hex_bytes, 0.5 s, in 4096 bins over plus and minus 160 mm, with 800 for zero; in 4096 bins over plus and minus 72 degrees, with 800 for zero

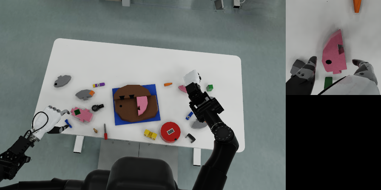R 280 1175 483, 20 98 2, -11 0 99, 66, tips 21 113 191, 23 194 202, -4 127 155, -24 136 149, -45 144 144. L -329 1045 260, 66 72 20, 9 -34 94, 46, tips 8 99 201, 6 178 215, 23 124 157, 41 135 149, 59 146 140. Camera 1223, 2 94 34, 100 -2 0

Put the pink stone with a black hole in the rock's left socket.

7F07FC8A680080080044C8008008008008008008008008008008008008008008008008008008008008008BF800800800800800800800800800800800800800800800
